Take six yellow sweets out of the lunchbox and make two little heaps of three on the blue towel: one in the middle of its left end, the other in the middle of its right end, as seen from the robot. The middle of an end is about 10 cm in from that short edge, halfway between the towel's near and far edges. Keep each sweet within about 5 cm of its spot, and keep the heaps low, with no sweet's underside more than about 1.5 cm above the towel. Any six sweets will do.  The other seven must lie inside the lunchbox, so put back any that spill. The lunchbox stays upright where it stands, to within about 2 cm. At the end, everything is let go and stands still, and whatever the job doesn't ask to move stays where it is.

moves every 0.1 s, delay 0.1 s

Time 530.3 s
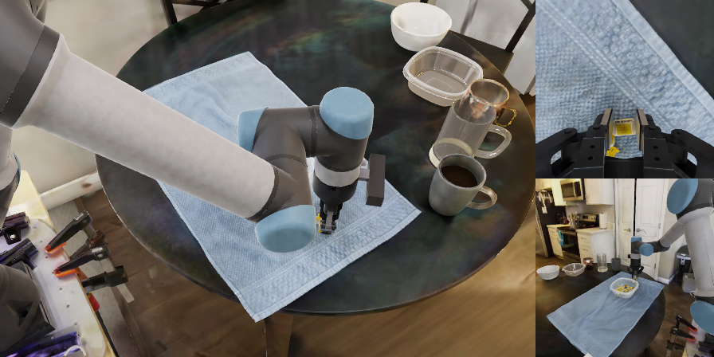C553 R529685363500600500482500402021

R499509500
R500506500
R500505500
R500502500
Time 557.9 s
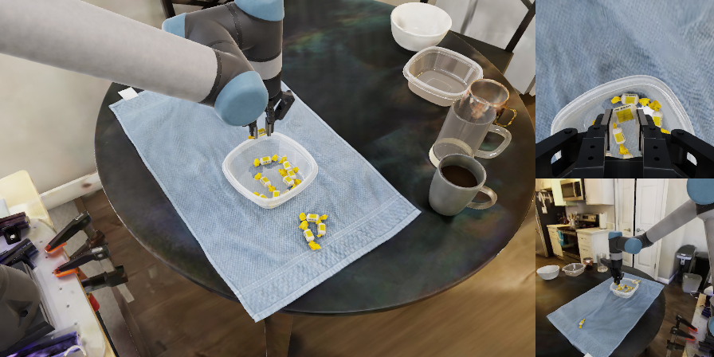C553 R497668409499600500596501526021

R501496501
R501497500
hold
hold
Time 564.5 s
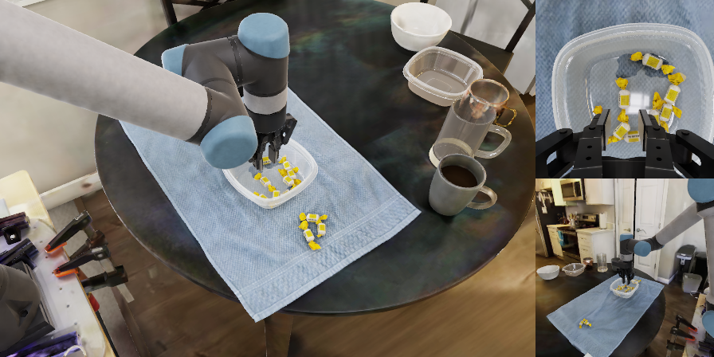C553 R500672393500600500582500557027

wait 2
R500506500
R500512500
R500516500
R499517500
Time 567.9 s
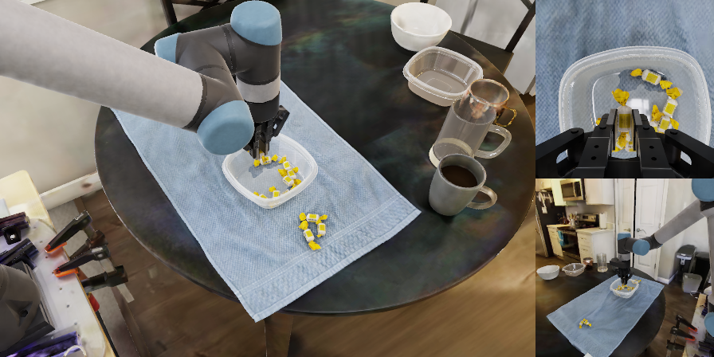C553 R496668399499600500582500557013

R502496501
R502497500
R502497500
R501497500
R501498500
hold
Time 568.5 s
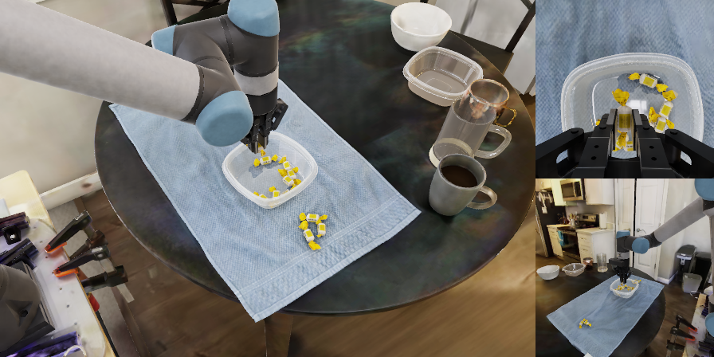C553 R496667399500600500582500557013

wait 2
R497501514
R486507551
R466516597
R442525631
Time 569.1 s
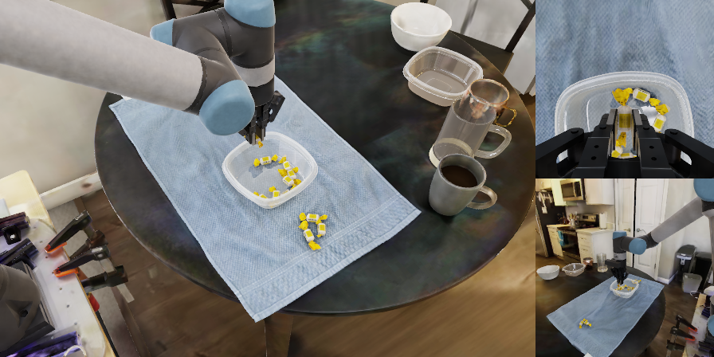C553 R488670421500600500582499557013

R455519590
R444521585
R439522578
R434523580
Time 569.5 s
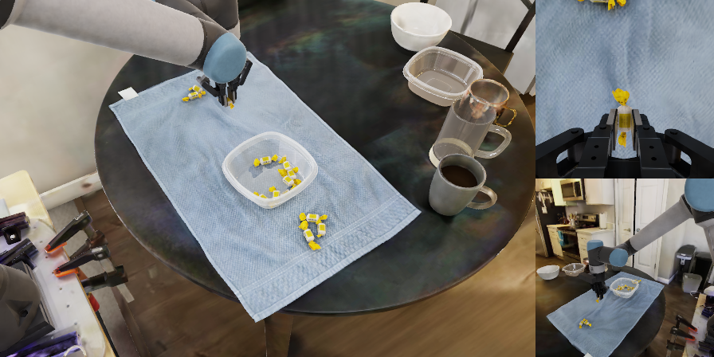C553 R469676451500600500582499557013

R467512536
R491505509
R499503500
R499503500
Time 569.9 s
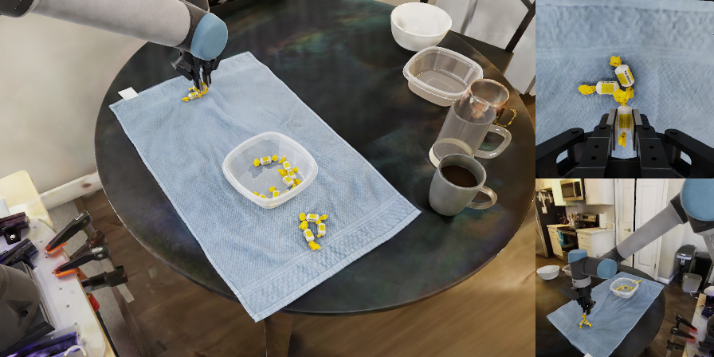C553 R461679460500600500582500557013

R499502500
R499502500
R499502500
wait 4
R500504500
R500508500
R500511499
R499512499
R499513499
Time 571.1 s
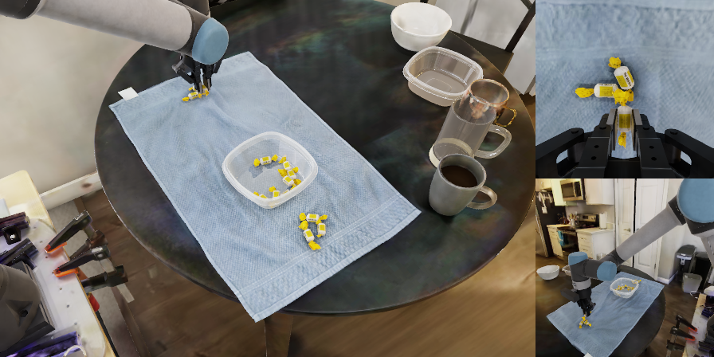C553 R461682460500600500582500557013

R500513499
R500511499
R500509499
R499507499
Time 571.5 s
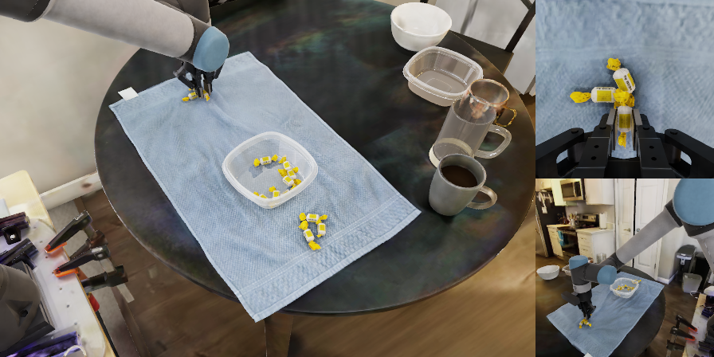C553 R461686460500600500582500557013

R499505498
R499503498
R500502498
R500502499500500500514
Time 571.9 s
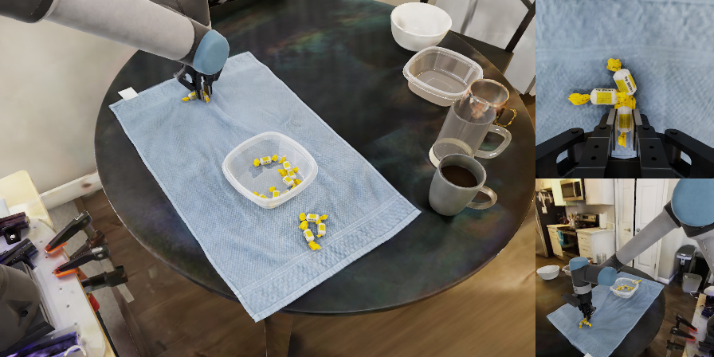C553 R461687460500600500582500557013

R500501499500500500508
R500501499500500500508
hold
R500488500
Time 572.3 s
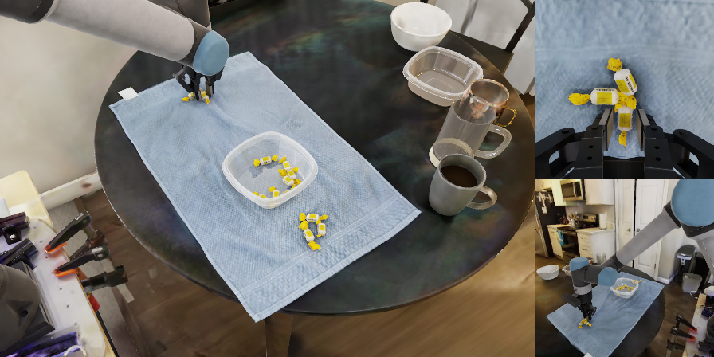C553 R461687460500600500582500557021

R500477500
R501460500
R501451501
R502451502500500500540
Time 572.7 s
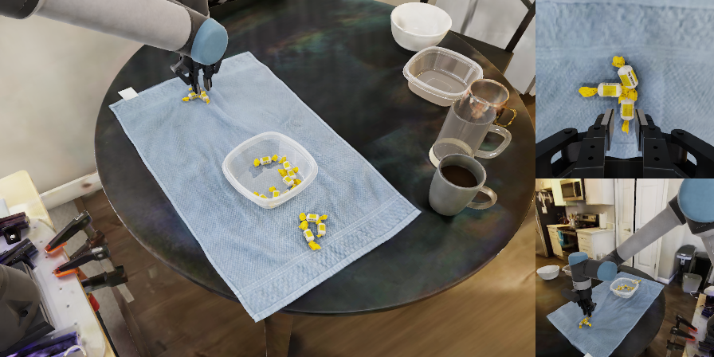C553 R461677459500600500582500557021

R501458502500500500540
R501475501500500500540
R501487501501500499540
R501495502501500499539
